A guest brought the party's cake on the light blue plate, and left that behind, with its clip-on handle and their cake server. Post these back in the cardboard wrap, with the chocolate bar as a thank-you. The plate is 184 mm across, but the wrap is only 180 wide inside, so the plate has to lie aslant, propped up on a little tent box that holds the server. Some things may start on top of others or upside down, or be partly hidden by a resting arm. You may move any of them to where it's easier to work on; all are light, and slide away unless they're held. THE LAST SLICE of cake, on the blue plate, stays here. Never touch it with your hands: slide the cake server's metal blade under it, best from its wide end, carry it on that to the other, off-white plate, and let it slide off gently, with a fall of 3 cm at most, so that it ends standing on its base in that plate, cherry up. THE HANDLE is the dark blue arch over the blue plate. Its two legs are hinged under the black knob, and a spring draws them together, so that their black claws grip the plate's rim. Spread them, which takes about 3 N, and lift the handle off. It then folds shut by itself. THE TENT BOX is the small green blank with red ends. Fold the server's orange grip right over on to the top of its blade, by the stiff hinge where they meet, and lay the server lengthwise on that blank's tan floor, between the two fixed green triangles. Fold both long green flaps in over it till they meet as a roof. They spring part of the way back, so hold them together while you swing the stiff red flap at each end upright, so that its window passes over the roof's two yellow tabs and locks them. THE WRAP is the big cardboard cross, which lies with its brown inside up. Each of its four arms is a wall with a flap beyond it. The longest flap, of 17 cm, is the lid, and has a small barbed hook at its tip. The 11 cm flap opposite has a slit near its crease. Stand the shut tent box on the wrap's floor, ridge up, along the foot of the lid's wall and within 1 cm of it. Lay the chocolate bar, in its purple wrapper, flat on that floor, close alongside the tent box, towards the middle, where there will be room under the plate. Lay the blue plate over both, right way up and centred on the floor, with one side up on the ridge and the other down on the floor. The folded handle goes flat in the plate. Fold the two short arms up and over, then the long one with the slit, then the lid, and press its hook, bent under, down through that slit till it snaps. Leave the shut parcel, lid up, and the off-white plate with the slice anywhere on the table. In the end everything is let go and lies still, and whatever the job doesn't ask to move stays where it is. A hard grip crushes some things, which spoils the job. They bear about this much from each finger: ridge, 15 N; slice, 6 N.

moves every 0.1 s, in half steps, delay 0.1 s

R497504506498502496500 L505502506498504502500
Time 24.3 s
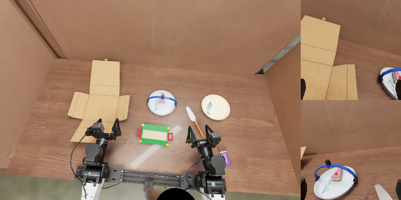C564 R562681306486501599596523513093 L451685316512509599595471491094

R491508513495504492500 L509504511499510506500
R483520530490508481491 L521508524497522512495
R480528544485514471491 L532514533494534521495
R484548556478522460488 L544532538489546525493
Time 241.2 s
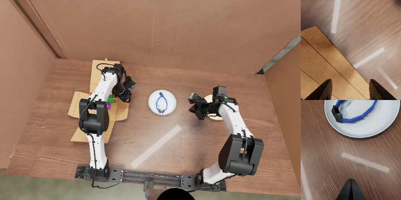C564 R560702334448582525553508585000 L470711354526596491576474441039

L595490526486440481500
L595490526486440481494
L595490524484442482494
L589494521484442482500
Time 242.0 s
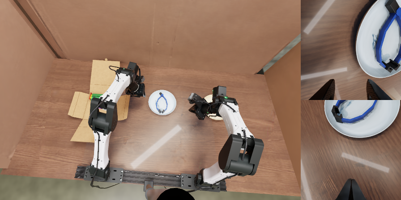C564 R560702334448582525553508585000 L493711361540592499591460489034

L536526500493490495500
L529524493491496495500
L525526489493498495500
L521524490496498496500
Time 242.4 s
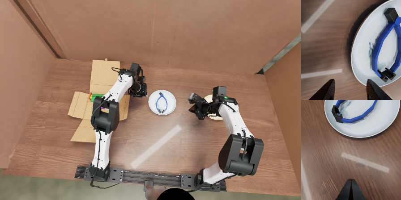C564 R560702334448582525553508585000 L496714363541591501591459494034

L519524488494500497500
L518524484492500497500
L519524486494500497500
L519524486494500497500
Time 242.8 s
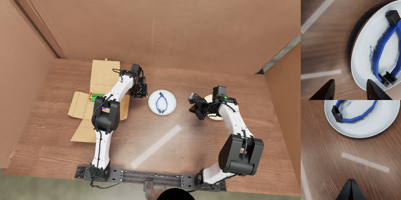C564 R560702334448582525553508585000 L497717364542591501591458494034

L518526484494502499500
L516522484494502499500
L514518484494502499500
L512514485494502499500
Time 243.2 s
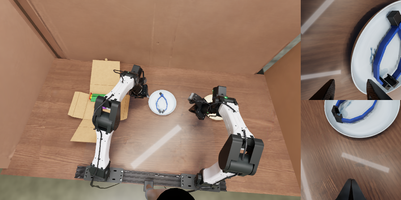C564 R560702334448582525553508585000 L497718364542591501591458494034

L513514487494500499500
L513514487494500499500
L513512487494500499500
L513514487494502499500
L513512487494502499500
L513512487494502499500
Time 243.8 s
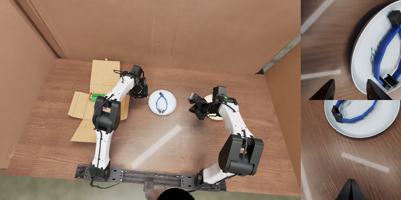C564 R560702334448582525553508585000 L497719363542591501591458495034

L513510487
L513508487
L513508487
L513508487
L513508487
L511508489
L507508491
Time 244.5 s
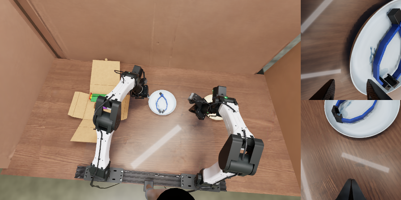C564 R560702334448582525553508585000 L498719363542591500591458494034

L501506494
L502502496
L502502496
L502502496
L500502496
L500502496
L500502496
L500502496
L500502496
L502506496
L504510496
L508520497
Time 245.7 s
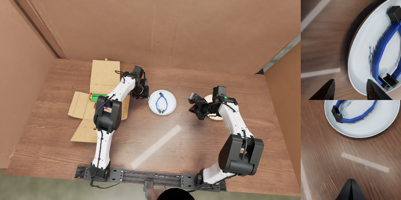C564 R560702334448582525553508585000 L499720362542591499590458495034

L512528499
L514532501
L514528499
L512524501
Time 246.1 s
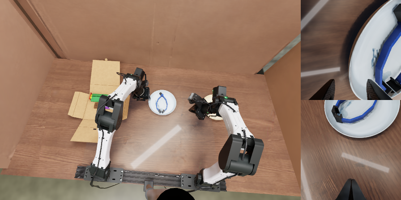C564 R560702334448582525553508585000 L500724362542591498590458495034

L508514501
L506512501
L506512503
L508516503
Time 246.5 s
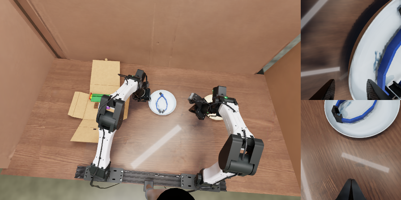C564 R560702334448582525553508585000 L502727361542591498590458495034

L508516503
L506514501
L506510503
L504506504
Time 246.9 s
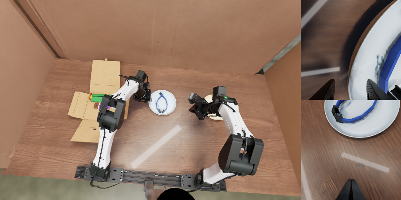C564 R560702334448582525553508585000 L502729361542591497590458496034

L502504504
L502504504
L502502504
L502504504
L500502504
L500502504
L500502504
L502502504
L502502504
L502502504
L500502504
L502502504
hold
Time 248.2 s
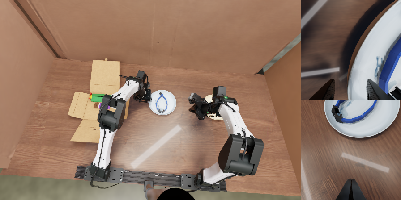C564 R560702334448582525553508585000 L503729361542591498590457496034

hold
L500502502502500500495
L500502502502500500495
hold
hold
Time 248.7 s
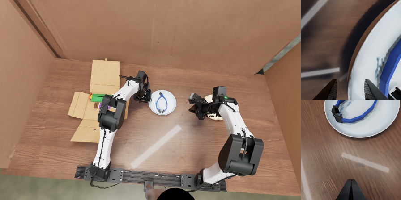C564 R560702334448582525553508585000 L503730361543590498590457495029

hold
hold
L500498502502500500487
L500498502502500500487
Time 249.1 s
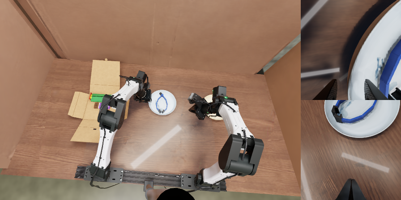C564 R560702334448582525553508585000 L503730361543590498590457495026

L498498500500500500494
hold
hold
L500496502
L500496502502500500484
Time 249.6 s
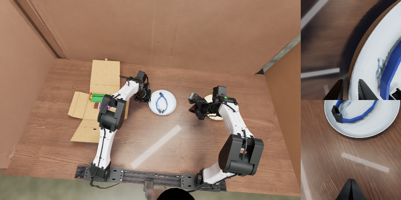C564 R560702334448582525553508585000 L503730361543590498590457495016

L500496502502500500484
hold
hold
L498496500
L498496500
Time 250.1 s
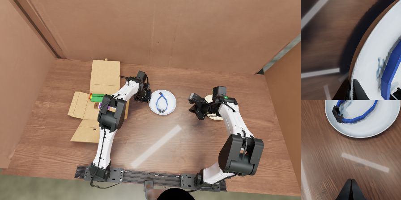C564 R560702334448582525553508585000 L503730361543590498590457495005

L498496500
L498490500
L498484500
L498454500
L498424500
L496398504
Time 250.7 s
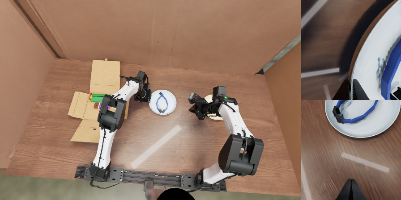C564 R560702334448582525553508585000 L503730360543590496590457496005

L498378516510500499496
L491368527517500494496
L481362532523500492496
L454378527523500492496
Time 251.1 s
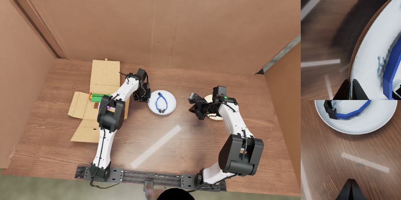C564 R560702334448582525553508585000 L501722357540591491592460498005

L430396525523500492496
L432418523521500494496
L425438510517502494496
L422452500514504497496
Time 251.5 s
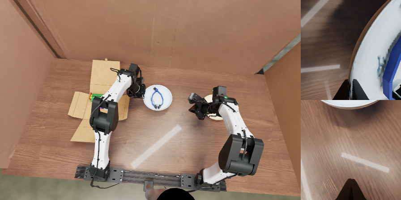C564 R560702334448582525553508585000 L493713360541591497591459498005

L423456496514506497496
L416452503516504494496
L412448501516504494496
L420448502517506494496
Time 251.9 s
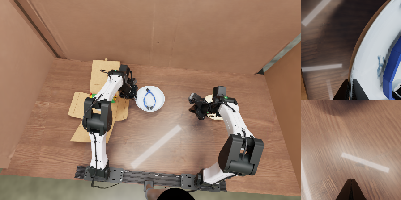C564 R560702334448582525553508585000 L480714359540591497591460498005

L420450502517506494496
L417452498517506494496
L423452498516506494496
L419452496516506494496
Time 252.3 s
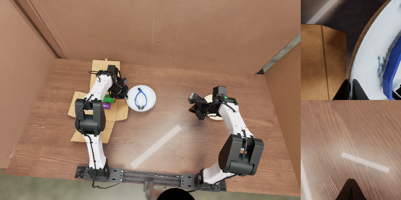C564 R560702334448582525553508585000 L467713358540591500591460497005

L417452496516506494496
L423454498516506494496
L419454498517506494496
L419454498518508496496
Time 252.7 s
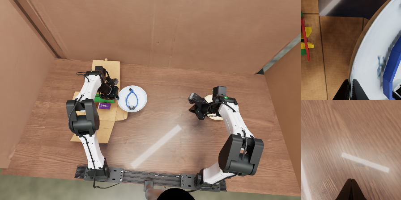C564 R560702334448582525553508585000 L453713357541591501591459497005

L423454498518506496496
L420454502518506496496
L418454504518506496496
L421456510520506496496
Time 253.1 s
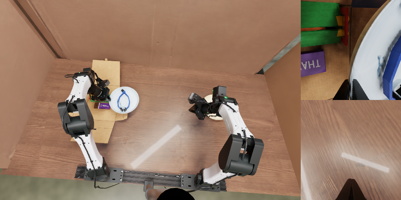C564 R560702334448582525553508585000 L440713354542591501591459497005

L417462513520506498496
L414470509516506496496
L420478508514506497496
L416484507514506497496
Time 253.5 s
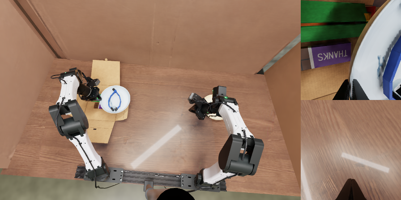C564 R560702334448582525553508585000 L427709354541591505591459495004

L414484505514506497496
L418480506514506497496
L420484508514506499496
L430486507514506499496
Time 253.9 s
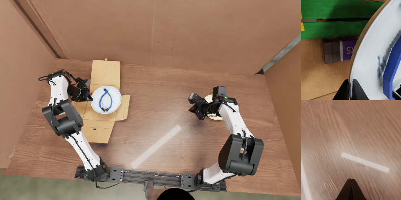C564 R560702334448582525553508585000 L414710353542590506591458494004

L438490506514504499496
L450488505512504499496
L462496504510504499496
L475502507510504499496
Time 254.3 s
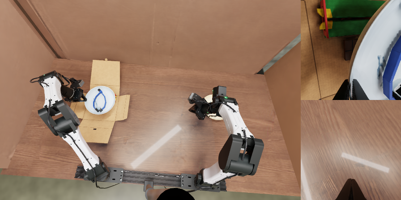C564 R560702334448582525553508585000 L406711353542590508591458492004

L479504506508502497496
L481502506508500497496
L483504506508500497496
L485502508508500499496
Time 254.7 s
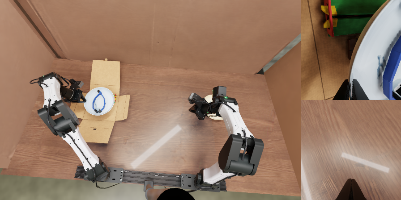C564 R560702334448582525553508585000 L405713353543590508590458491004

L488506505506500497496
L490508501
L492510499
L494508499
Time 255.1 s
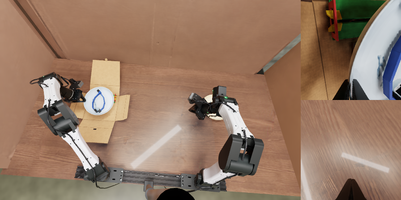C564 R560702334448582525553508585000 L404714354542590509591459490004

L494506497
L494504497
L494502497
L492498499
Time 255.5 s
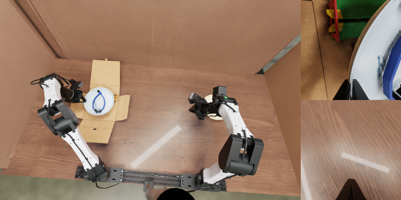C564 R560702334448582525553508585000 L404715353542590509591459490004

L492498499
L494498501
L496498500
L496496500
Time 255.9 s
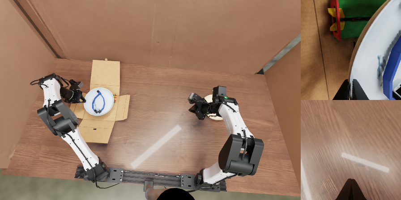C564 R560702334448582525553508585000 L403715353542590509590459490004

L496496500
L496496500
L496496500
L496496500
L496496500
L496498502
hold
L500498504
L500496504
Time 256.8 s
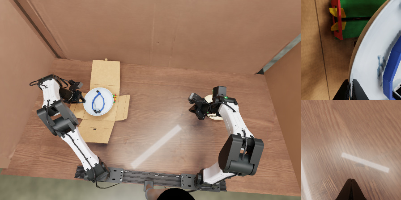C564 R560702334448582525553508585000 L403715353543590510590458490004

L500494504
L500494502
L498496502
L498496504
L498494504
L498496504
L498496504
L498496504
L498498502
L500502500504500502497
L500512496508500501497
L501520490510500499497
L501510490512500499497
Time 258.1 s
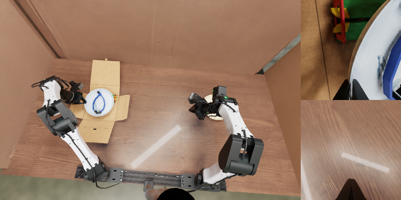C564 R560702334448582525553508585000 L403720353544589511590457489004

L499496494514500501497
L500480498516500502497
L498478500513502507497
L498480502509502507497
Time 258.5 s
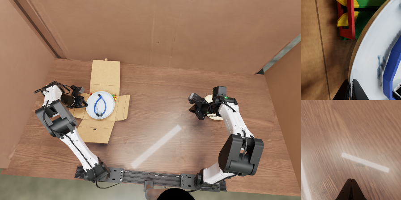C564 R560702334448582525553508585000 L403726351546587515589455488004

L496484502507502507497
L496486502505502508497
L496490502503500508497
L496492502503500508497
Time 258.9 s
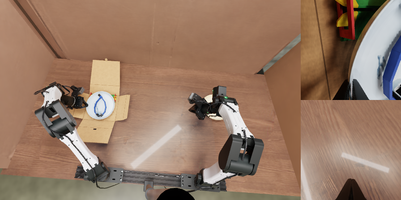C564 R560702334448582525553508585000 L403726351547587517588455486004

L496492502501500508497
L496490500501500508497
L494490499499500508497
L494490499499500508497
L494490499499500508497
L494490499499498508497
L494490499499500508497
L494490499499500508497
L494490499499500508497
L494490499499500508497
L494490499499500508497
L494490499499500508497
L494490499499500508497
L494490499499498508497
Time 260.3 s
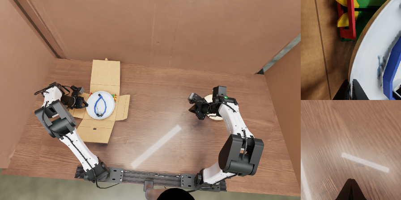C564 R560702334448582525553508585000 L403726352547587518588455486004

L498492500
L500494502
L504494502
L504494504
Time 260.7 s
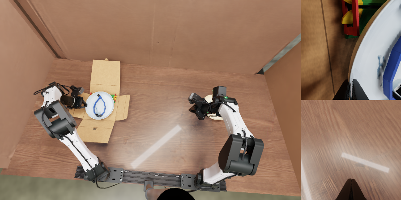C564 R560702334448582525553508585000 L402726351544588517590458486004

L504496504
L504496504
L504494504
L504496504
L504494504
L504496504
L504496504
L504494504
L504496504502500500514
L504496504
L504496502502500498514
L504492504
R474500503502496502500 L507492505504500496519
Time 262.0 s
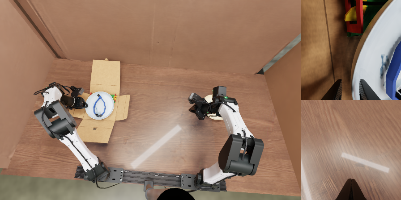C564 R560702334448582525553508585000 L402727351543589517590459487020

R446502506504494502500 L505492506504500496517
R422504506502494504500 L502486504504500496514
R407508497499494506500 L498482504504500496507
R411508495497496506500 L495478507
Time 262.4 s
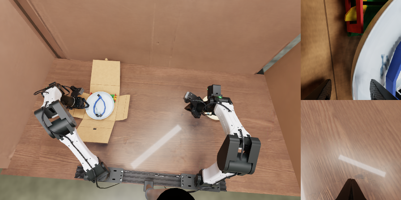C564 R552702337447580527549504587000 L402727350543589517590459487042

R413508495496498504500 L491470509
R413508495496498504500 L487462513508500499500
R415510495496498502500 L482460516508500499500
R417514496496498502500 L469442513516504500500
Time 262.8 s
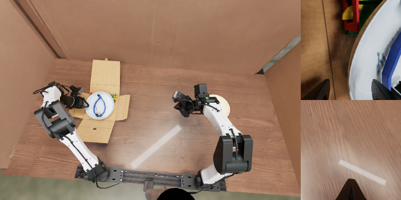C564 R537701338443578526544502590000 L402725350543589515590458487044

R417518496496498502500 L453424517526510501500
R419522496494498501500 L448414517532514501500
R419530498492498501500 L452424519540516500493
R418532502492498501500 L462444518544520499493
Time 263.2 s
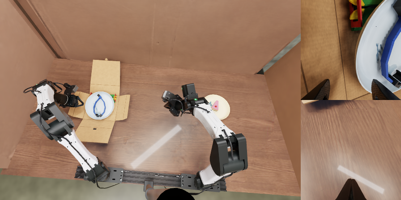C564 R523700339440575526540500592000 L395716350542589519590461483042

R418528508 L471458513542522498500
R415518513498500500500 L473462513544522497491
R413512517500498500500 L471464513546522499491
R415514517500498500500 L471466513548522499500
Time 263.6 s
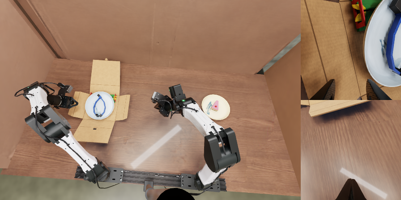C564 R509703339438575523536501593000 L389714349544585528589465470031

R415520517500498500500 L471470507548522499492
R413524517500498502500 L472474505548524499492
R425524514500498500500 L478478504544522497500
R427534514 L474480505548526497492
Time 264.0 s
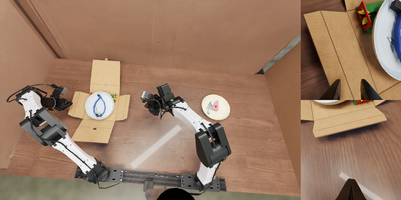C564 R495704340435573522532500595000 L383712349545580540586473457021

R427540514500502498500 L468486503552528497492
R447534511 L473490507544522496500
R459544508498504496500 L471500507544522496494
R463544512 L475506509544522494494
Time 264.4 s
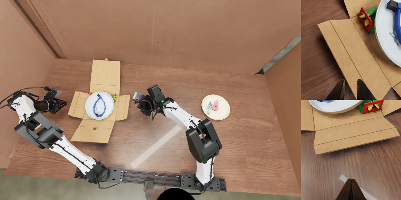C564 R484708341434572521530500595000 L378709348547573549581485444012

R467542511 L477506510540520494500
R468544505496504496500 L475512509540518494494
R471540507 L475516509538516496494
R475532509 L479516510532512495500
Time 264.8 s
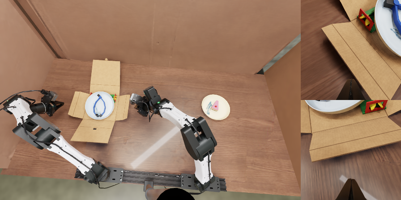C564 R480712342434572522531500595000 L374710347552566554576494435000

R481528506 L487520509523508494500
R484522506 L493520511517504494500
R487520507 L495520511515502492500
R487520507 L495524511513500493500
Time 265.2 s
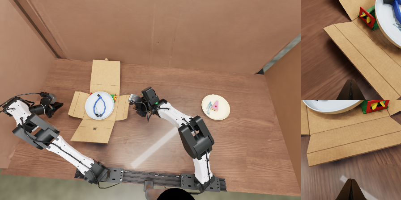C564 R479714342434572522532500595000 L372712347554562556573499431000

R486520505 L497526508511500491500
R488520505 L499530506509498489500
R488518505 L500534504507498487500
R488518505 L502532502507498487500
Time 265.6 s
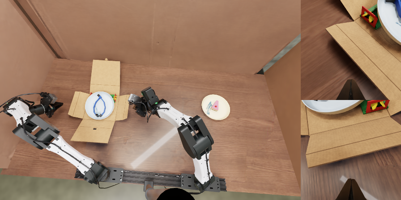C564 R478715342434572522532500595000 L372712348553562557572502431000

R490518505 L504528502505498485500
R490518505 L504526502505498485500
R490518505 L504524502507498485500
R490518505 L502522502507498487500
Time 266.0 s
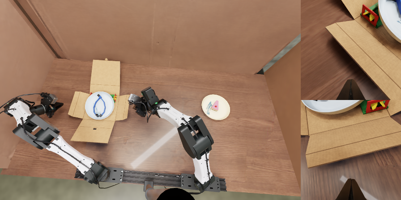C564 R478715342434572522532500595000 L372713348553562557572502431000

R490518505 L502522502507498487500
R492516503 L504522502505498485500
R494508503 L504522502505498485500
L502522502507498487500
